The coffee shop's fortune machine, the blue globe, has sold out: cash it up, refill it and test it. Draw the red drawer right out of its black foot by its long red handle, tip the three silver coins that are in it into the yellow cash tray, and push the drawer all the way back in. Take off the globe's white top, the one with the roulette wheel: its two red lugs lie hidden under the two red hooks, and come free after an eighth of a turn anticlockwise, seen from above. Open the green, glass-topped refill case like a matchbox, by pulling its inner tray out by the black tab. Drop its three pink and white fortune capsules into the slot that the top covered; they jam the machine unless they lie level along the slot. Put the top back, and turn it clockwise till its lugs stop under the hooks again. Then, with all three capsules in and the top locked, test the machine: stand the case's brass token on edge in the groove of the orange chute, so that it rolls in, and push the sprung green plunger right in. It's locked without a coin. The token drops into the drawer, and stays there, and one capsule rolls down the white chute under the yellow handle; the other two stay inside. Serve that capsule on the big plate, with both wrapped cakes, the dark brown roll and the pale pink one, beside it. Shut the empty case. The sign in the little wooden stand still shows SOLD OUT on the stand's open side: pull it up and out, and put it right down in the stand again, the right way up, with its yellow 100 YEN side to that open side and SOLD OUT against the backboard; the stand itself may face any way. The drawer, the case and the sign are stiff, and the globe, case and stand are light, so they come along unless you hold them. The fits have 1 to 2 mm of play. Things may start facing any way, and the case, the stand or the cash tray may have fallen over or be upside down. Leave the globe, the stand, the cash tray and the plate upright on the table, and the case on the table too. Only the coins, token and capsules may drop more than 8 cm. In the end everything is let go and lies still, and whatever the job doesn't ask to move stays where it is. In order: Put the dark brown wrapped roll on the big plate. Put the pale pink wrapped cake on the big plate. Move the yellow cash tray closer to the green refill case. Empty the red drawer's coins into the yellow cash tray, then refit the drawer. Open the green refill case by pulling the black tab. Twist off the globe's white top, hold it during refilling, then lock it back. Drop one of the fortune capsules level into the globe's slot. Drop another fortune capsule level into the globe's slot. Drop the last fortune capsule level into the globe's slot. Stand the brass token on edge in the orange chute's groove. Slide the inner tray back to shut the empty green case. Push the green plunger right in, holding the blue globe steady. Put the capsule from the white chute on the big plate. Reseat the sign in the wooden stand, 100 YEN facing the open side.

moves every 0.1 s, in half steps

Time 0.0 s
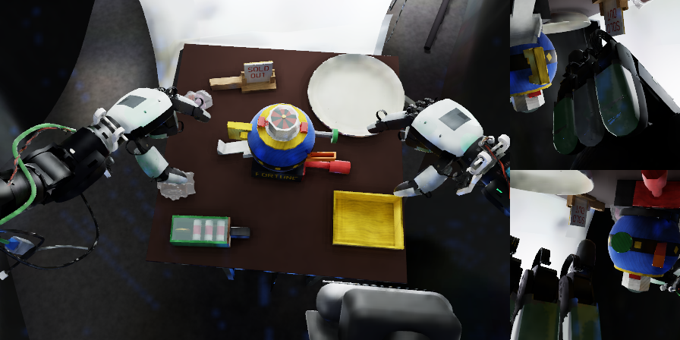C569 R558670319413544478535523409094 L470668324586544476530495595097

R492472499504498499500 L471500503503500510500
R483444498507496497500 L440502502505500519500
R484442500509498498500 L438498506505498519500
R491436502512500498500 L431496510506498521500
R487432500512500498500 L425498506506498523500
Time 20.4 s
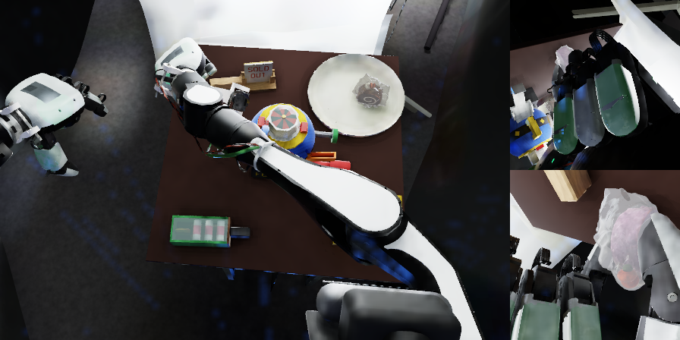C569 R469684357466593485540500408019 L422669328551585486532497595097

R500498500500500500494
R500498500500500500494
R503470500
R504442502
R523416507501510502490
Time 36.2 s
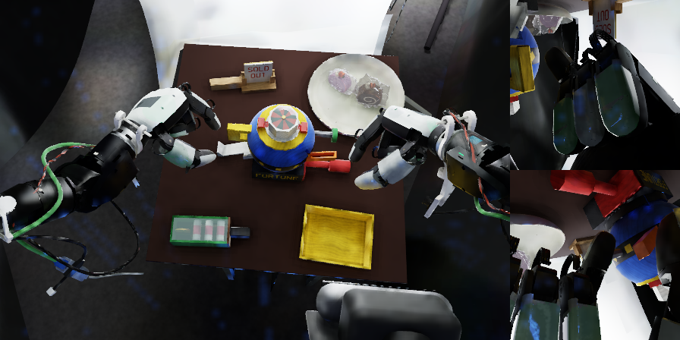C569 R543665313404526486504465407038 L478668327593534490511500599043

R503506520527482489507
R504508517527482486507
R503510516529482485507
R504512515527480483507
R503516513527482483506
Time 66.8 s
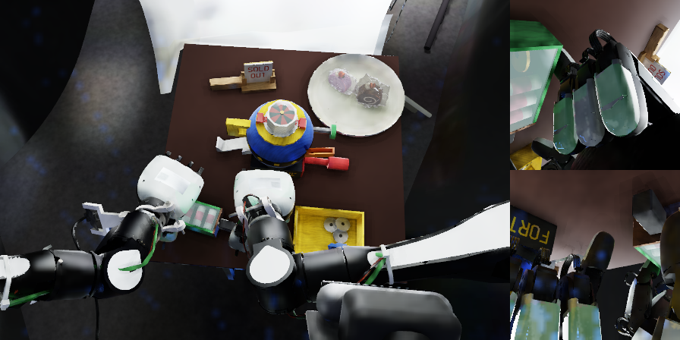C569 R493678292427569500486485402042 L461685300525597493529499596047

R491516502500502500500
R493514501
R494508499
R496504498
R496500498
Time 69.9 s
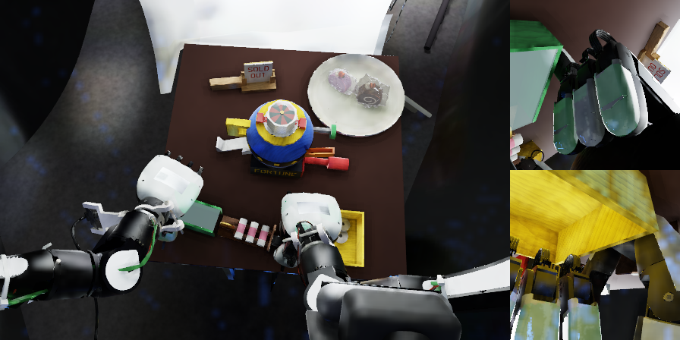C569 R511686285426568502484486402015 L462685301526596493530499595047

R503500500500500497524 L500502497498498501521
R504502499500500497524 L499502498500498500521
R504502499499500498518 L499502498500500500514
R500500500500500500511 L500498500500500500510
R500500500500500500508 L498498501500500500508
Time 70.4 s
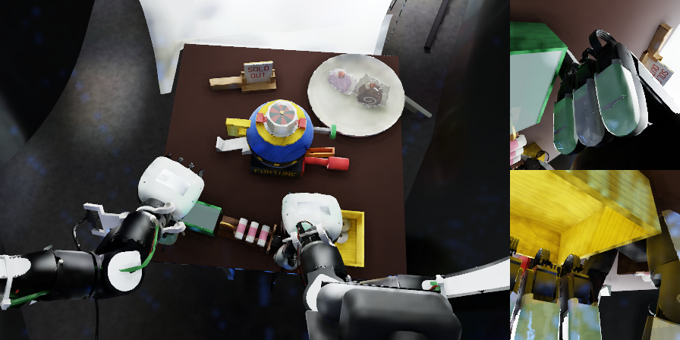C569 R512686285427569502483486402028 L462685300525597493530500595057

R500500500500500500506 L500498503500498500506
R500500500500500500505 L497496503500498500505
R500500500500500500505 L500496503502500499505
R500500500500500500505 L500496503502500499505
R500482500 L495480504501500502505
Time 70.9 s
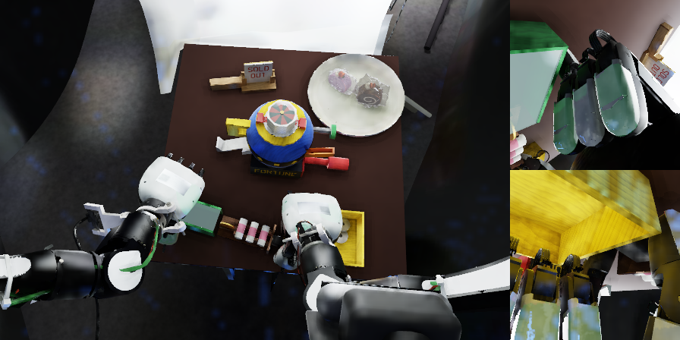C569 R512686285427569502483485402029 L462685300525597492531500595058

R502466499 L493464503
R500458500 L492454506
R500460503 L491454508
R501476502 L491468505
R501490502 L495482504
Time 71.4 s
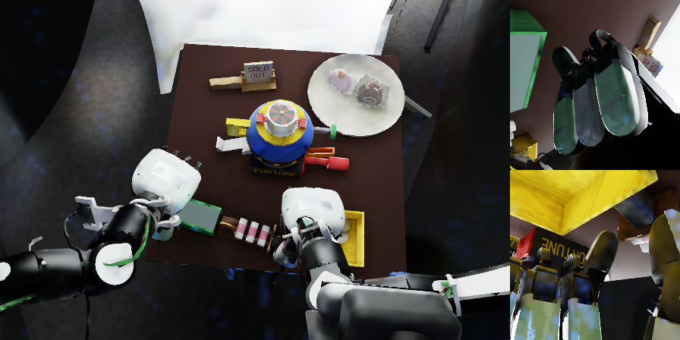C569 R512678285427569502484486402030 L461678300524597492531500595058

R503498500 L496492501
L498496501
L497496500
L497496500
L498496501
L498494501
L498496501
L498496501
L498496501
L498496501
L498496501
L498496501
L497496500
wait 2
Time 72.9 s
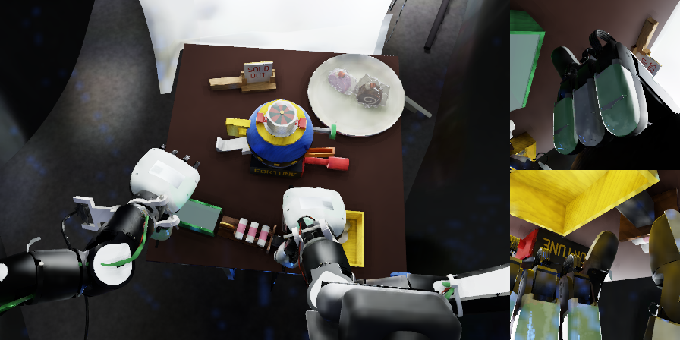C569 R512678285427569502483486402030 L460678300524597493530500595058

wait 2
R501468504504496502509
R501436507509492505509
R501406514516492510515
R505394516517492512514
R508388519520492512519
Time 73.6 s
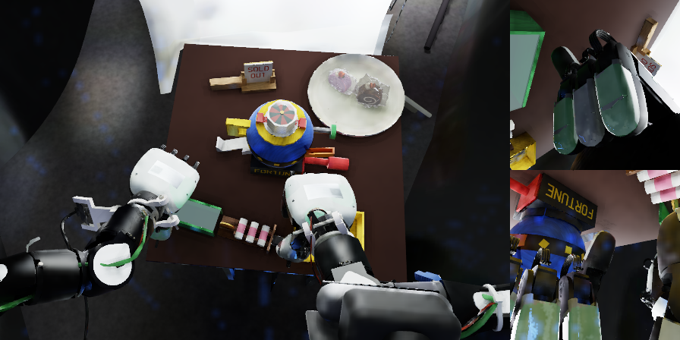C569 R512661286424565502492494400040 L460678300524597493530500595058

R508386527523494512515
R511398545522498511519
R512412562519502511516
R512444575511504504520
R512468582506506501516
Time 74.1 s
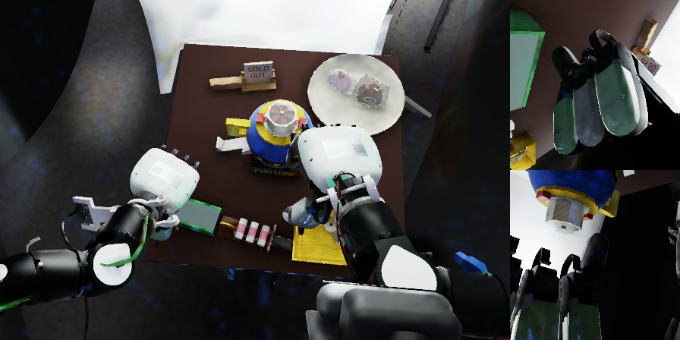C569 R514641298421561509495508400060 L460678300524597493530500595058

R509484578502506499511
R506494575497504497509
R503498577496502495507
R503502577496504495506
R500506570496504495505
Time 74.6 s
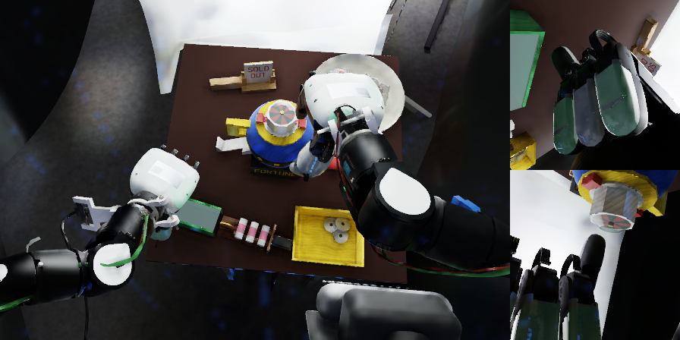C569 R517641316425565511491506401067 L460678300524597493530500595058

R498510555493502495500
R497510544495500497500
R496508537496500498500
R496506524
R497510518497500497500
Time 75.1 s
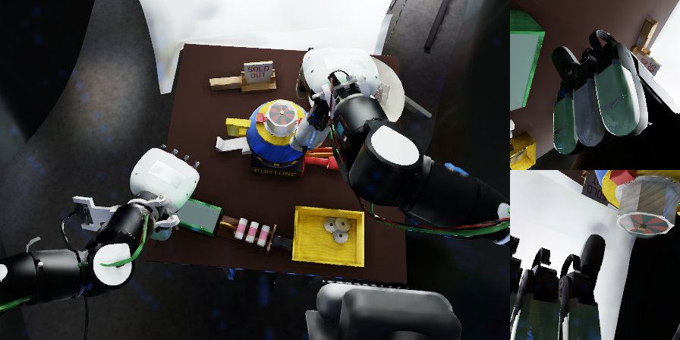C569 R517642325427567510490504401067 L460678300524597493530500595058

R497512515496500495500
R497512515
R497512513496500498500
R497512513
R497512513497500497500
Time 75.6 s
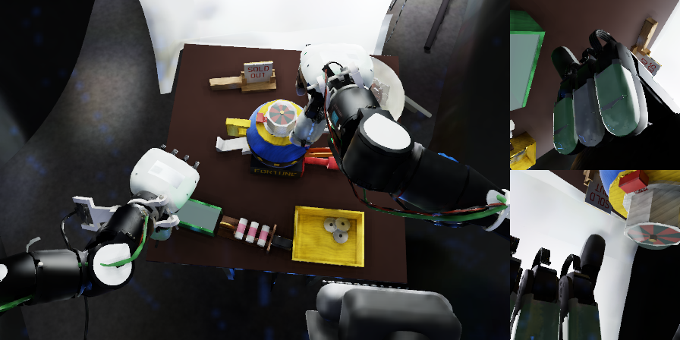C569 R518645328428569508489501401067 L460678300524597493530500595058

R498510510
R497504505
R497502503
hold
hold
R484514503500502500500
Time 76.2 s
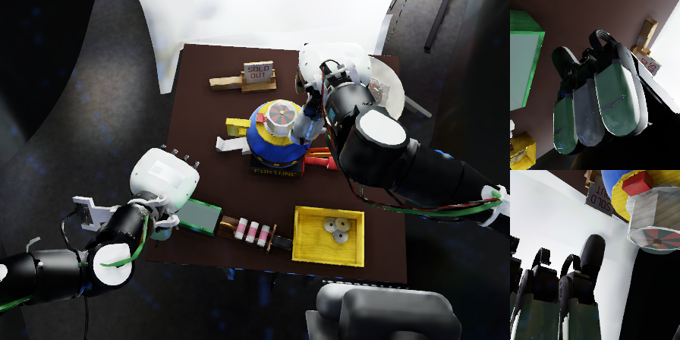C569 R517646329429570508489501401067 L460678300524597493530500595058

R468526502498506501500
R462530500
R463530502
R476518502500500497460
R490508500500500497460
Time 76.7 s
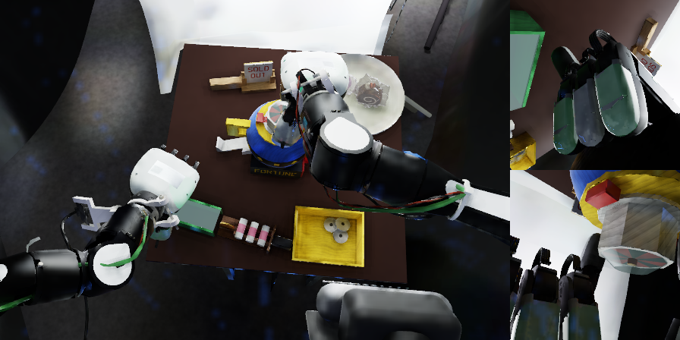C569 R511651330429570509487500401052 L460678300524597493530500595058

R496500501500500500467
R498500501500500500483
R498500501500500500483
R500500500500500500483
R498500501500486500490
R500500503500474500490
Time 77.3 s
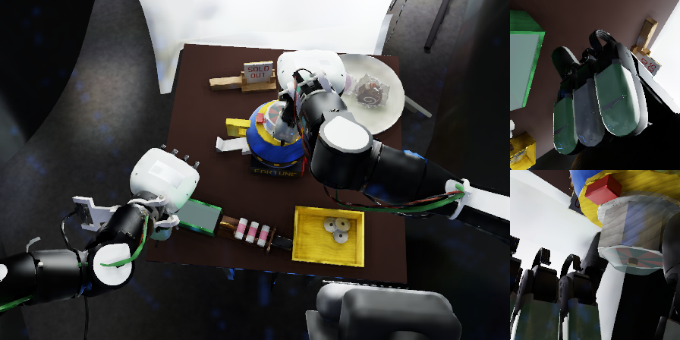C569 R511651330430571505493501400044 L460678300524597493530500595058

R501500502500468503490
R501500502500464503490
R503500503500464503490
R503500503498466504490
R503500503498468504490
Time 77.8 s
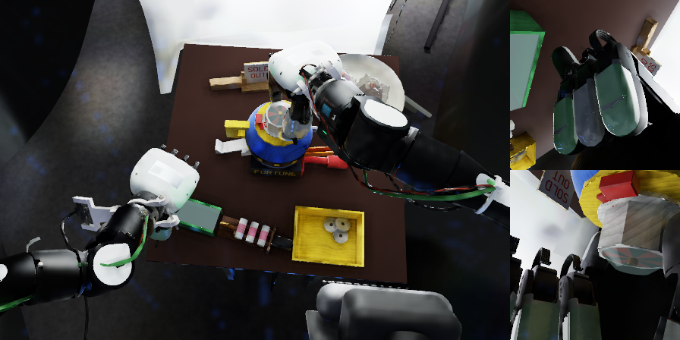C569 R510651330432571483525501403044 L460678300524597493530500595058

R503500503498468504490
R503500503498474504490
R501500502497478505490
R501502502498482504490
R500500500497484505490
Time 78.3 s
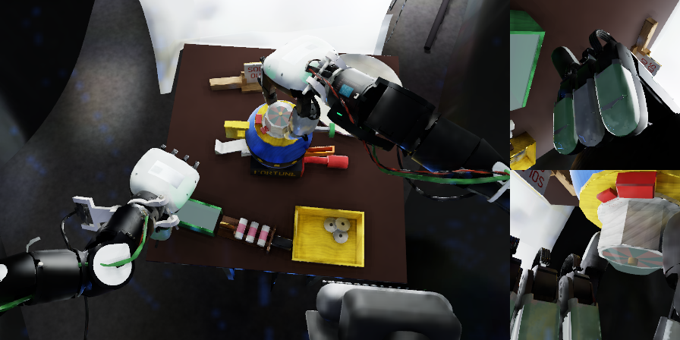C569 R510651330438571467548501412044 L460678300524597493530500595058

R501500502497486503490
R501502502497488503490
R498502501497488503490
R500500500497488503490
R500500500497488503490
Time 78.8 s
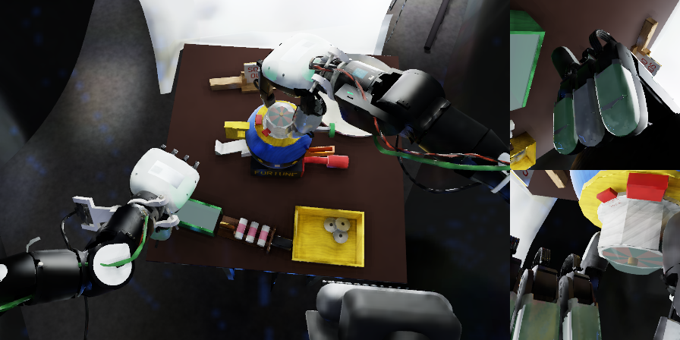C569 R510651330443571459559501419044 L460678300524597493530500595058

R500502500497488503490
R501484502496494501490
R500466500
R498456501
R498452504
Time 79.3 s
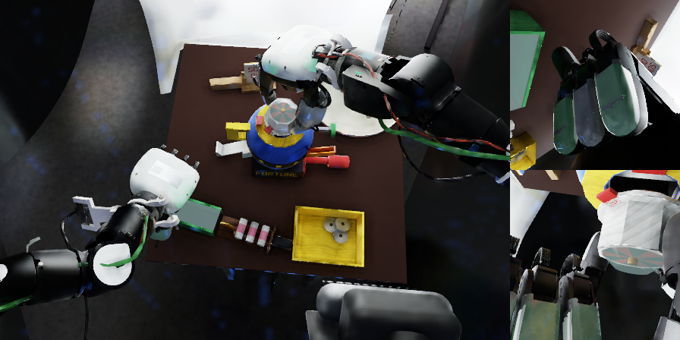C569 R511646330445570454563499422044 L460678300524597493530500595058

R500470503
R500488503
hold
hold
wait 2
R530498499 L519488492
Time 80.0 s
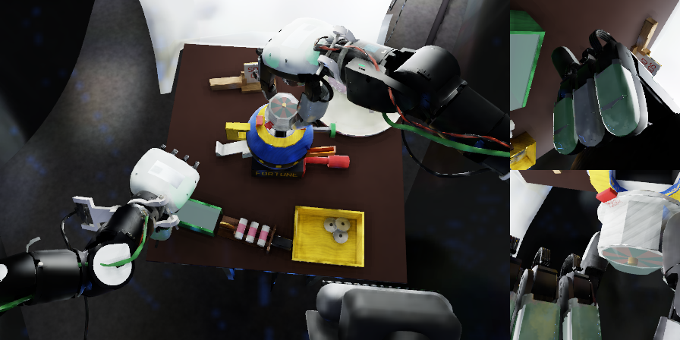C569 R511643330445570455563499423044 L460678300524597493530500595059

R559498496 L537478483
R559498496 L542478485
R569500496498506501490 L551486480499502493496
R575498494 L554490475
R581498492 L563492470
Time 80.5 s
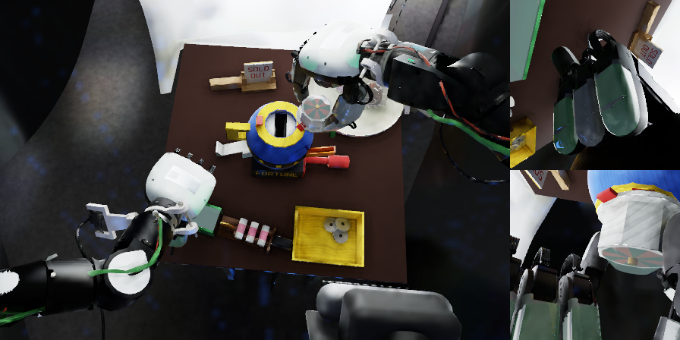C569 R525643329446571455564499423044 L468673296524597494529499596059

R557500495 L551496477
R557500495 L549504478
R567498495 L545510479
R579498493 L551514474
R562500497 L544512478
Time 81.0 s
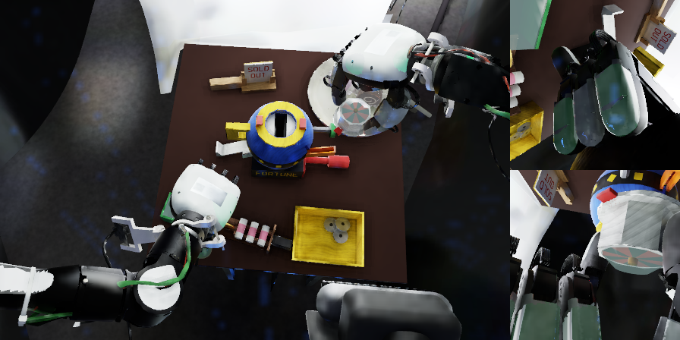C569 R540643328446571455564499423044 L478675292525597494529499596059

R557500495 L536514481
R555498495 L527514486
R552498494 L524514488
R546500496 L521514488
R532500498 L515510493
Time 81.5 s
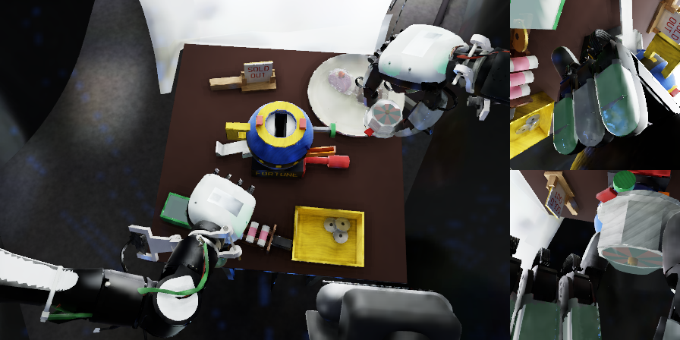C569 R551643327445571455563499422044 L483677289526596493530499595058

R523498497 L509506495
R520498497 L504504499
R520498497
R520500497
R519500498
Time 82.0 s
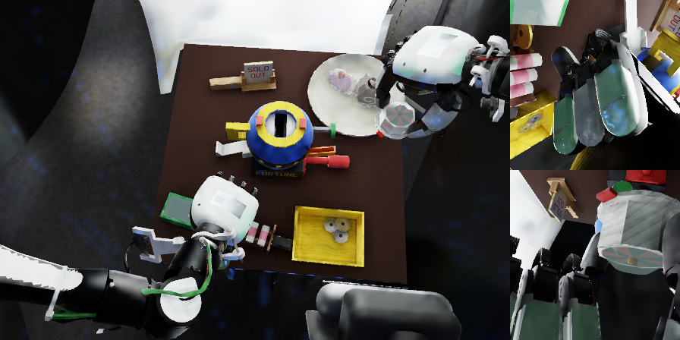C569 R555643326445571455563499422044 L484677289526596492530499595058

R517500499
R516498497
R510498497
R504498499
hold
